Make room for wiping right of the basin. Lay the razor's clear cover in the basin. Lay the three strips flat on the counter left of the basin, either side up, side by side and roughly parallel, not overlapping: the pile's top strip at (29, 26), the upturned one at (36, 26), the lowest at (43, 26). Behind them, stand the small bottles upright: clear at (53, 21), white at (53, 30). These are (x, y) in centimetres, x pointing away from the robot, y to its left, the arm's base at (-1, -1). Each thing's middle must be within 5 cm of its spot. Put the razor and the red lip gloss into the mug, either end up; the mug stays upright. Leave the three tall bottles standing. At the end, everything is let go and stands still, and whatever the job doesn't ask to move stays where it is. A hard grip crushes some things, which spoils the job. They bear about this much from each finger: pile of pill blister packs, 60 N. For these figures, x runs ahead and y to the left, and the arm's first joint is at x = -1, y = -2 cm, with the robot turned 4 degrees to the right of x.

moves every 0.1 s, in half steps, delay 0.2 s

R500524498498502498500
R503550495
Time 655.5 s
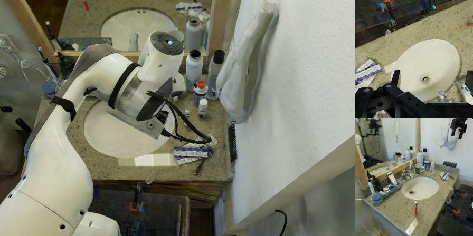C563 R468690344471596498412474540087e430627240

R506576493497506495493
R509594488495506493493
R511598486494508491494
R514600484494508491495
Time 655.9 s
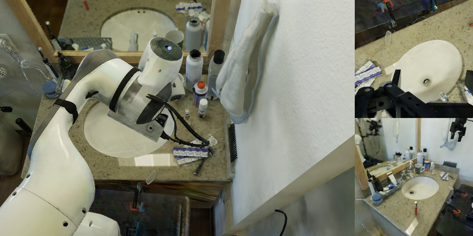C563 R467700344472596497412476542080e430627241

R514598484496510489495
R514598484496510489500
R514600484496510489496
R514600484496510489500
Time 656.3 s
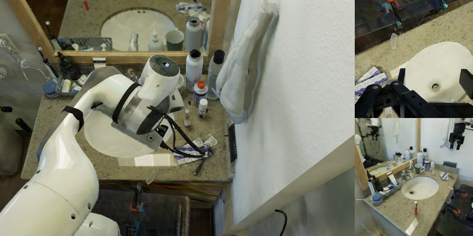C563 R468713342475597495413479544075e429627241

R514600484494510489500
R514600484494510491495
R514600484494510491495
R515600485494508491500
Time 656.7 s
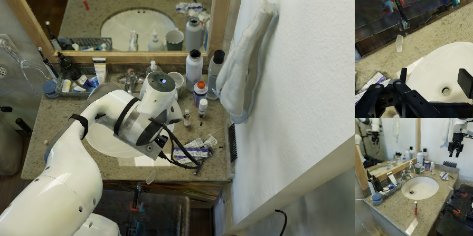C563 R469730340478597493414484548068e429626245

R516600483494508489500
R516600483494508489500
R515600485494510489500
R517600485494510491491
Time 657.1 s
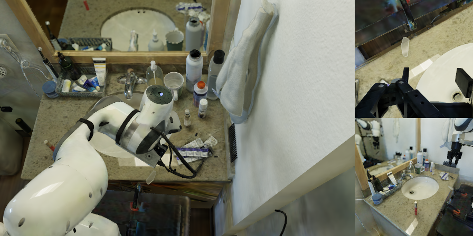C563 R469743339481598492415488551066e431624250

R517600485494510491491
R520600484494508491492
R518598483492508490500
R517590485492508490500
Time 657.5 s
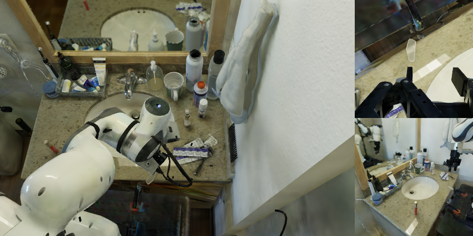C563 R470757337484598490416491554056e433622259

R517578489494506491500
R514566493495506493500
R511548496497504493500
R507540497497504495493
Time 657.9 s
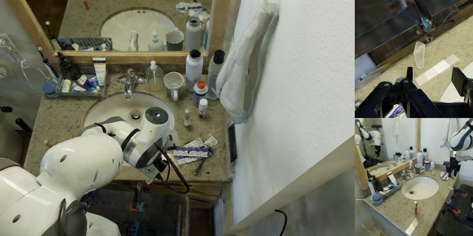C563 R471770335487598488418496556056e436622270

R504532501499504496493
R502528500499506496495
R502524502500506498500
R500522502
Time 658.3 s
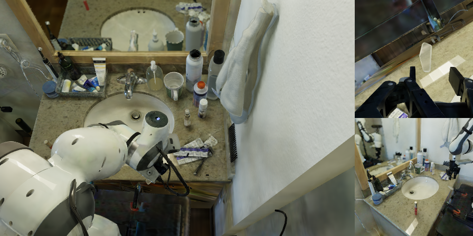C563 R473775334489598486418499557049e438622277

R499522504500506498500
R497522503
R497518503
R497512503
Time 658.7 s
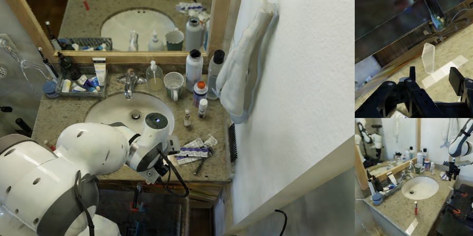C563 R473778334490598485418500558050e439623281

R497506505
R497502505
R496500507
R497500505
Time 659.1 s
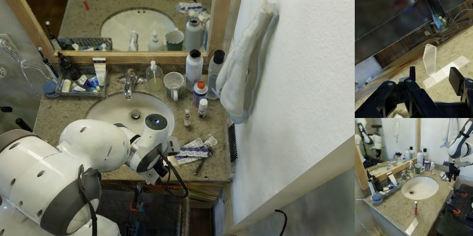C563 R473779334490598485419500558050e440623283

hold
hold
hold
hold
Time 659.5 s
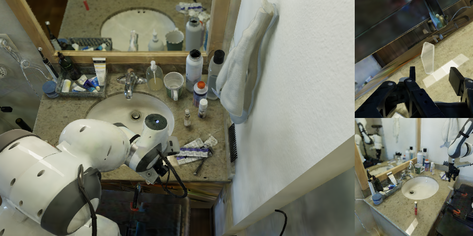C563 R473779334489598486419500559050e440623284

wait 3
R497524497
R495546495500498500500
R493552492
R496556489498492500500
R500552492498492500500
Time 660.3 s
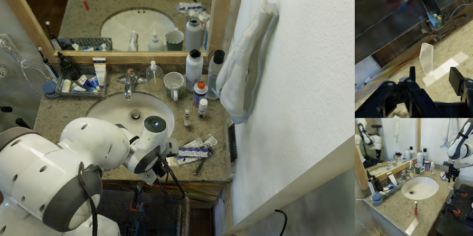C563 R471783334489599487421499561050e440624287

R499546496498492500500
R498540498498492500500
R498534500500490502500
R500526502500492502500
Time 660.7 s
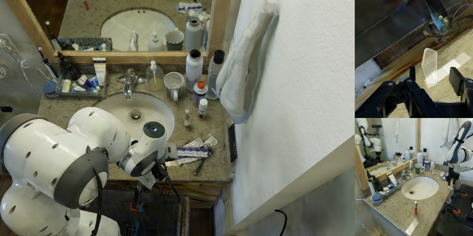C563 R471790332490599486421501561050e441626295

R502524502500492502500
R503522503500492502500
R503522503500492502500
R505520505500492502500
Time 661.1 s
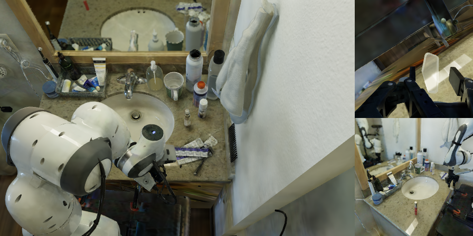C563 R470793332490599486420501560050e442628300

R507514506500494502500
R509510508502494502500
R509506508502494502500
R509504508502494502500
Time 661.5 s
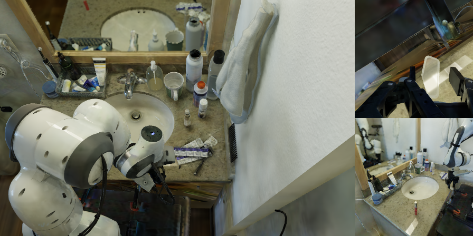C563 R469795331491598485420501560050e442629302

R509502508502494502500
R509502508502494502500
R507502506
R503502503
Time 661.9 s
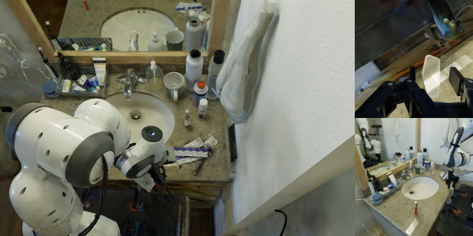C563 R470795332491599486419500559050e442629303

hold
hold
hold
hold
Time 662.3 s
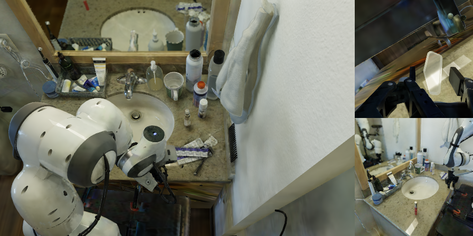C563 R471795332490599486418500558050e443629303

hold
hold
R498498500500500500460
R498498500500500500460
R498498500500500500460
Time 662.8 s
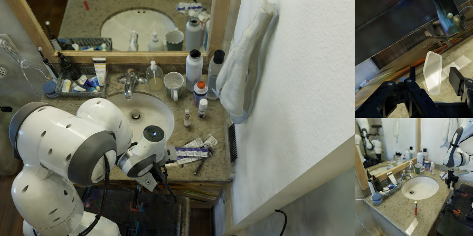C563 R471795332490599486418500558047e443629303

R498498500500500500463
R498498500500500500473
R498498500500500500476
R498498500500500500476
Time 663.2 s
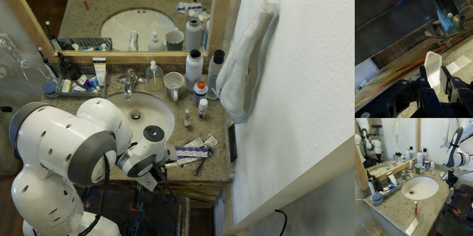C563 R471795332490599486418500558023e443629303

R498498500500500500476
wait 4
R498478500
R498458500
R500440500
R500426502
R496442499
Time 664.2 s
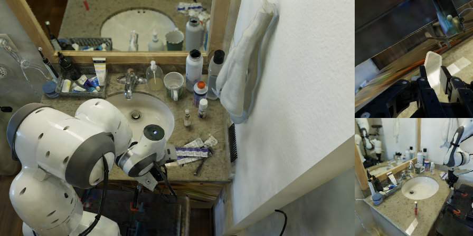C563 R471793332490598485417500556023e442628299

R493460496
R491480494
R493492492
R497496493
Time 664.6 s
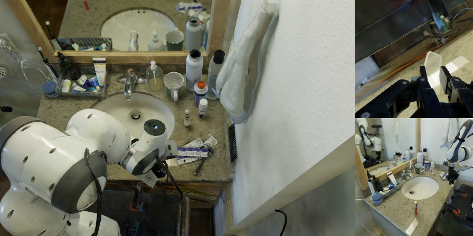C563 R471786333489598486418499557023e441625291

R499498494
R499496496
hold
hold
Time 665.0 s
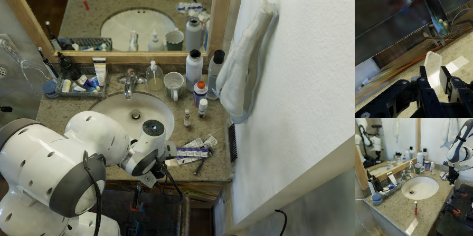C563 R470786332490598486418500557023e441624290

hold
hold
hold
hold
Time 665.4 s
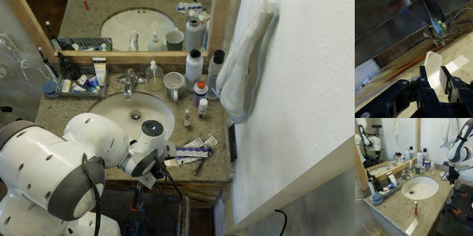C563 R470785332490599486418500558023e440624288

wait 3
R490502527
R481504553502502498490
R469508577503504497490
R464516595505504497490
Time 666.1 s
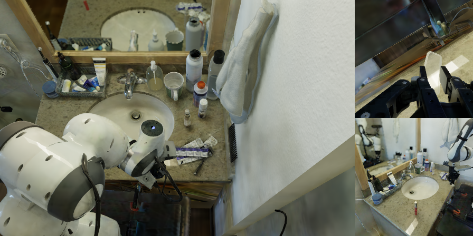C563 R469785334491599486418500557023e440624289

R462524600503504497490
R476528577
R480538575501504496490
R479546579501506496490
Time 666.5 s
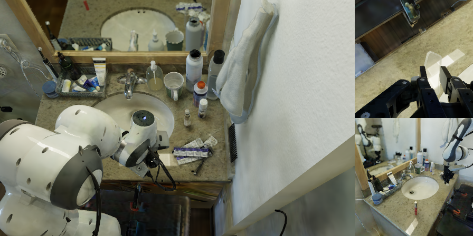C563 R463784346492599490418500558023e438625293

R473552588503506497490
R476548573
R474554574500506498490
R473560578502506498490
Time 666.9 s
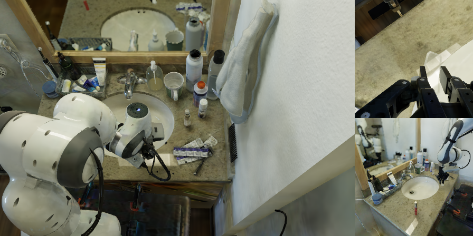C563 R459788357494600492419500559023e436628303

R469564588503506497490
R475558570
R472564572502506498490
R470568575502506498490
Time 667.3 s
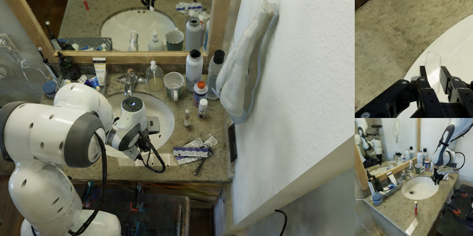C563 R456792365496600494420500560023e435632310

R468572583502506498490
R471564568
R469568569502506498490
R468572573502506498490
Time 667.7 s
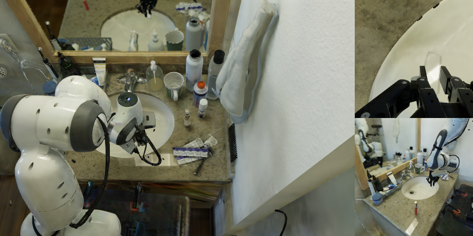C563 R452798375498600496421501561023e433637319

R464576582504506499490
R469568567502506498490
R470576563502506498490
R470586563504506499490
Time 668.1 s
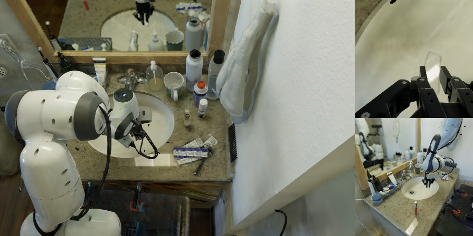C563 R448804384499600498422501562023e431643327

R475578552504506499490
R479582543
R481584533
R485570523
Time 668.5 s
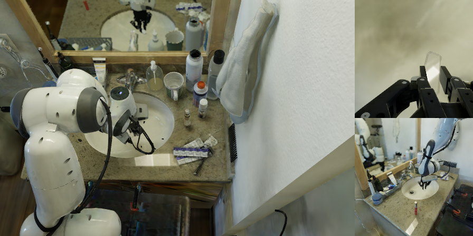C563 R446811391501600500423501563023e429650333

R488570518
R489568512
R488566510
R488556508
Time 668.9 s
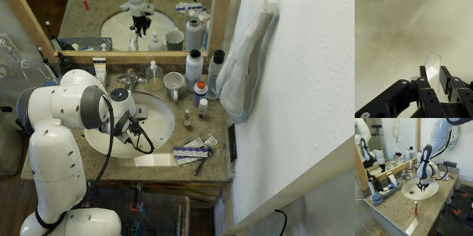C563 R445818394502600500423501563023e428656338

R489554506499504504490
R491550506499504506490
R491548504499504506490
R491548504499504506490
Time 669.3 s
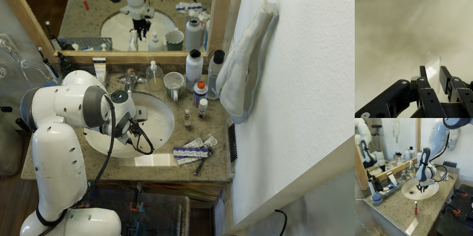C563 R445821394502600500422502563023e428659340

R491550502499504504490
R491550502
R489546502
R489540502501504504490
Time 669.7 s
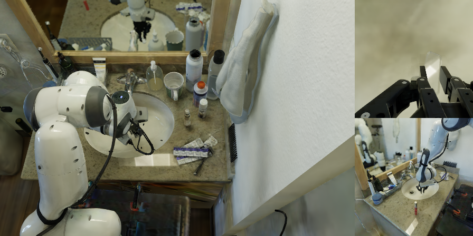C563 R445824394502600500423502563023e428662341

R489534502501504506490
R490530500501504506490
R490528500499504506490
R490528500
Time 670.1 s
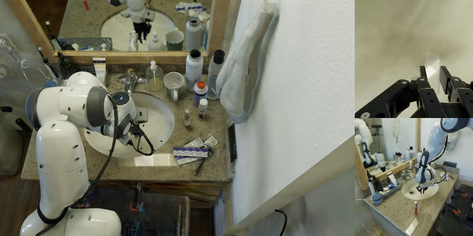C563 R445825395502600500423502563023e429663342

R492526500
R496520499
R500512500
hold
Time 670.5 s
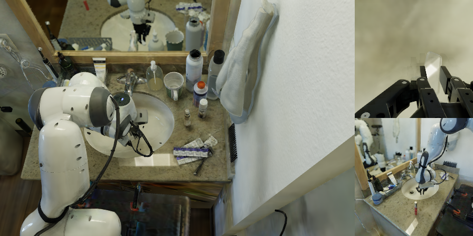C563 R443828394500600499424501565023e430665343

R502496502
R500494500
R498494500
R498494498
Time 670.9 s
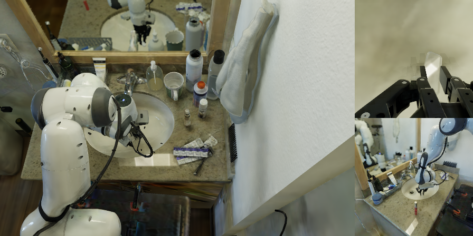C563 R444829395500600499424500565023e430666344

R498494498
R498494498
R498494498
R498494498
R498494498
R498494498500500500518
R499492496500500500518
R499492496500500500518
R499494494500500500511
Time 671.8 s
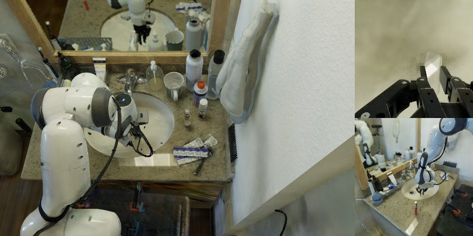C563 R444829395500600500424500565035e430666344

R499466494
R499440494
R511400494500502498500
R524370493
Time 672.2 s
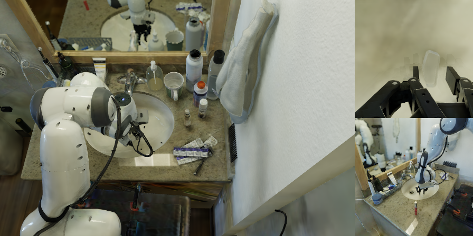C563 R444825396500600501424499565041e429661341

R552358488499508496500
R575358485501512494500
R592364481502516492500
R599372478502516492500
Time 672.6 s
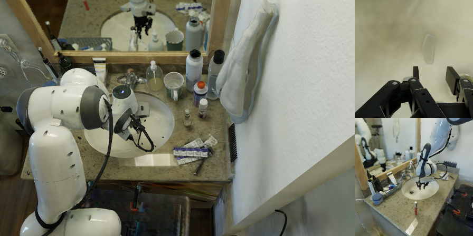C563 R450808397502600504425499566041e429651334

R598378480502516492500
R596378481502518492500
R593378485502518492500
R593378487502518492500
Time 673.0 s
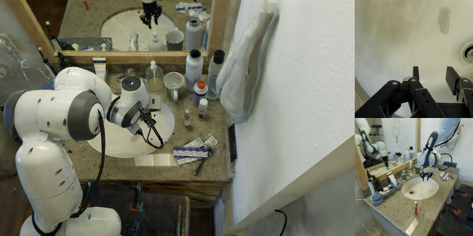C563 R466789396506600507430499572041e430640322

R592378489502518490505
R594378491504518491505
R596378492504520491505
R597376494504520491500
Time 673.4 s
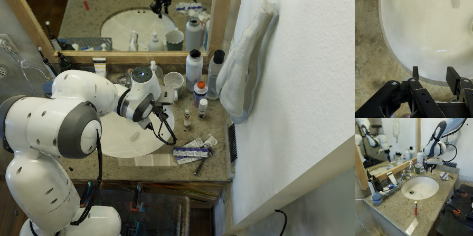C563 R481772395511599509436500577046e433632311

R603380495504522491500
R610382501504522489500
R587424502502518488500
R562464505500514490500
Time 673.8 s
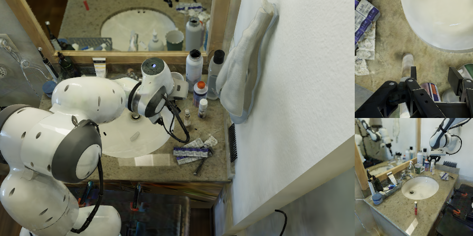C563 R497753394515598513444497583047e436627301

R540498504498512491500
R531512507496510491500
R533518509496510491500
R535520509496508489500
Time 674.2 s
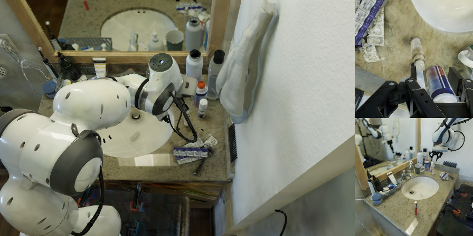C563 R500750393516598514447497584047e437626298

R539520510498508489500
R538516512498508489500
R534512513500508492500
R530506514500506492500
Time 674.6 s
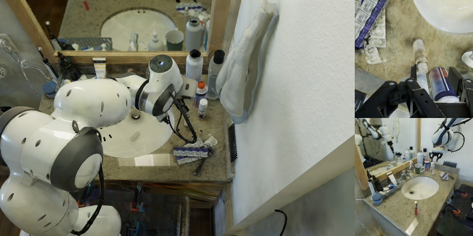C563 R501753392517598513448498585047e437627300

R527504516500506492500
R527502516500506492500
R527502516500506492500
R526502514499504494500
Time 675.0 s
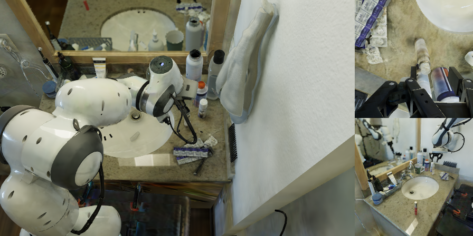C563 R502754393518597513449498586047e437628302

R520500510499502494500
R515500507
R505500503
hold
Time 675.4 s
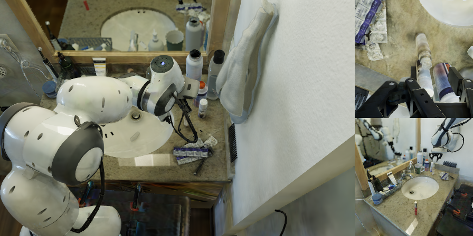C563 R505754394521597512450500587047e437628303

hold
R496496499
R496496499
R496496499
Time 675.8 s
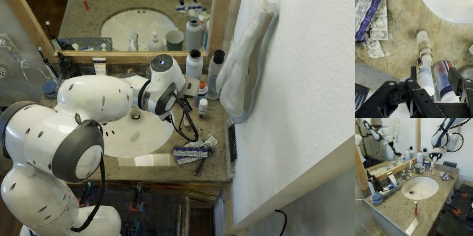C563 R506754394522597512450500587047e437629305

R497498497
R497498497
R497498497
R497498497
R497498497
R502522500
R507542504
R509550504
R512560502
R513560505
R513556505
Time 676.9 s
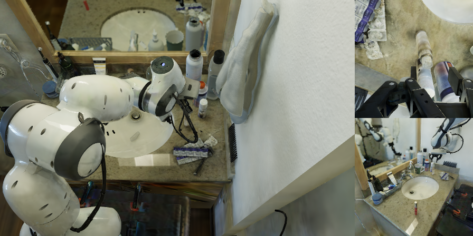C563 R506758395521597513451499587047e437630307

R513548507
R512540509
R512532509
R512530511
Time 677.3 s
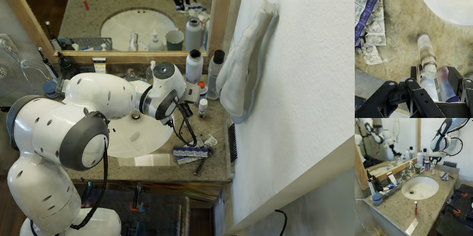C563 R507764394521597512451500587047e438632311

R512530511
R514530511
R512528511
R512522509
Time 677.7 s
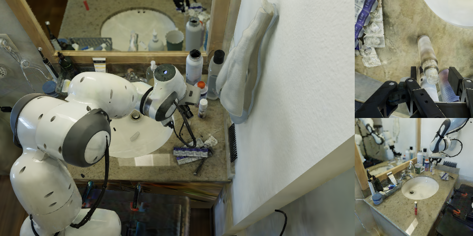C563 R507766395521597512451499587047e438634313

R510518508
R509514508
R509512508
R509512508
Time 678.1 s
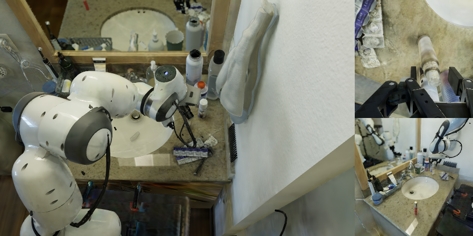C563 R508768395521597512451500587047e439634314

R507512506
R505510505
R503506503
hold
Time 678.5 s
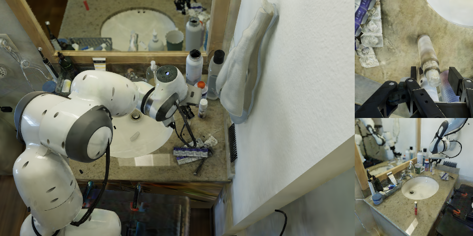C563 R509769396521597512450500587047e439635316

hold
hold
R498496500
R498498498
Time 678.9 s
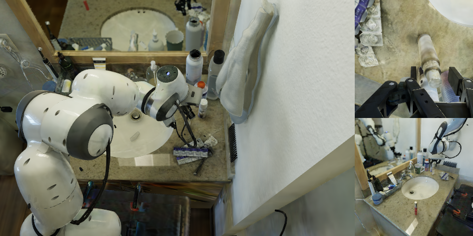C563 R509769396521597512450500587047e439636317

R497498497
R497498497
R497498497
R497498497
R497498497
R497498497500500502460
R497498497500500502460
R497498497500500502460
R497498497500500502466
R497498497500500502476
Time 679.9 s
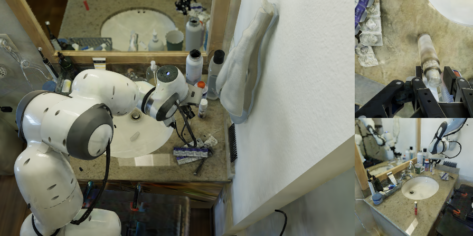C563 R509769396521597512450500587024e439636317

R497498497500500502478
R497498497500500502478
R497498497500500502478
R498498498
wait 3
